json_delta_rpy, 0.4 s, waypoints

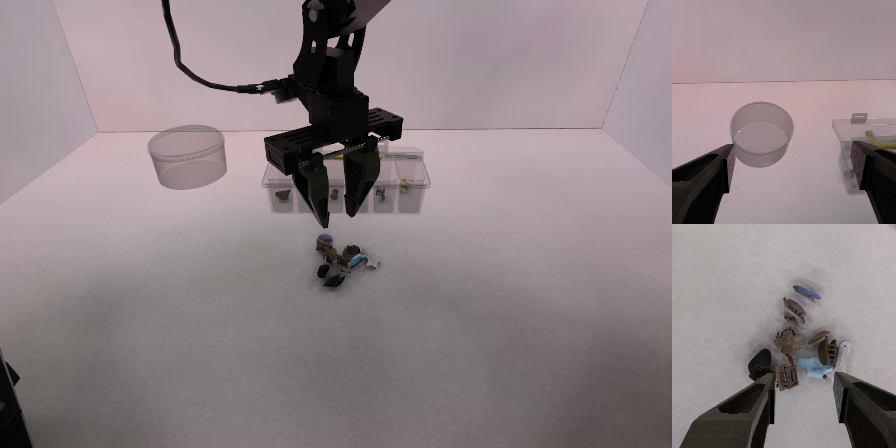R 284 13 81, -1 -1 -100, 58 -82 0, 32. L 270 268 335, 90 -12 -42, -9 -99 10, 69. Camera -101 11 337, 81 1 -59, 1 -100 -1

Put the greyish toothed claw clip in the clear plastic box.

{"right": {"position": {"x": -25.3, "y": 7.1, "z": 3.9}, "rotation": {"roll": 0.0, "pitch": -0.7, "yaw": -8.5}}, "left": {"position": {"x": 0.0, "y": 0.1, "z": -0.1}, "rotation": {"roll": 0.1, "pitch": 0.0, "yaw": 0.0}}}
